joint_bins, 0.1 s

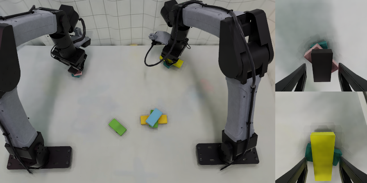R joints 21 125 94 -59 0 -37, 383 -160 30, -1 0 -100, 85 -52 -1, 55. L joints -13 113 77 -55 0 14, 347 231 43, 0 0 -100, -46 -89 0, 56. Camera -89 2 716, 43 -2 -90, -2 -100 1

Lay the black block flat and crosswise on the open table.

128 128 128 128 128 128 144 128 128 128 128 128 128 42
